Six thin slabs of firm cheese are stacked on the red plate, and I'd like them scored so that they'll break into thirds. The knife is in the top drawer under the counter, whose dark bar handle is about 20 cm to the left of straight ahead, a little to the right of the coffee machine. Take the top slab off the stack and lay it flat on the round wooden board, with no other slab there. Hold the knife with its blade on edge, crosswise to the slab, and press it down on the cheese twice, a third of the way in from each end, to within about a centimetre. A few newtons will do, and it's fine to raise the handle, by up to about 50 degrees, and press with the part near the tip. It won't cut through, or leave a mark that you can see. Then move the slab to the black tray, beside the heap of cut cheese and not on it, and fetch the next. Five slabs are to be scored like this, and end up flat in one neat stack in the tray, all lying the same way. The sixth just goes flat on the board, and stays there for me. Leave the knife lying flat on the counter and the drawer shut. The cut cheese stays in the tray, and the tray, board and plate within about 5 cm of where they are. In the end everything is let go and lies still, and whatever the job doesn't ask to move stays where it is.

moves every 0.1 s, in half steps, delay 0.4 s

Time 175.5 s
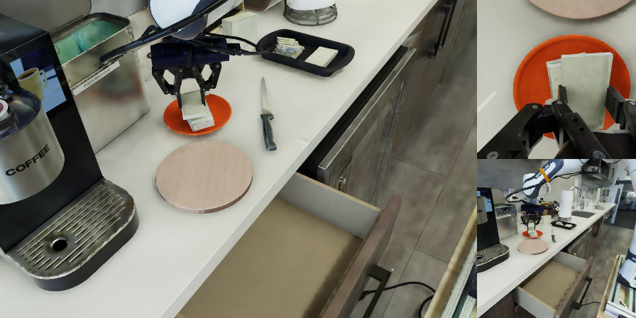C543 R468634433500600501401500490044e561519373

R540512382502578500490
R535526404502556500490
R530536425502538500490
R523536456502522500490
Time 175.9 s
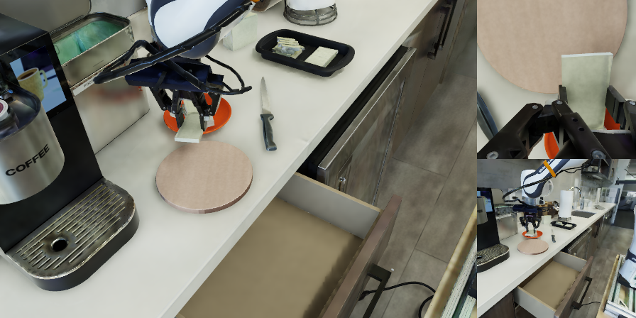C543 R470632412501600499405501530044e566513365

R517530479502514500490
R512524495502508500490
R506520499502506500490
R502522500
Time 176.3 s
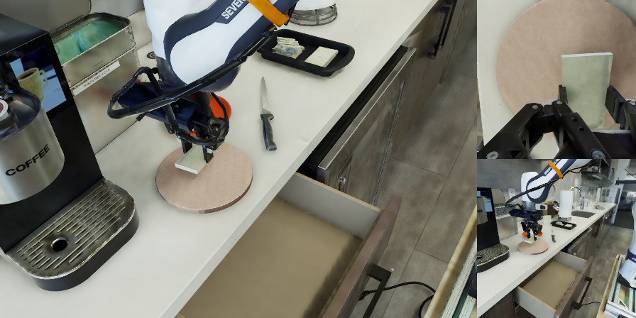C543 R473637397501600499416502554044e569510360

R500524500
R498520500
R496514499
R496508499
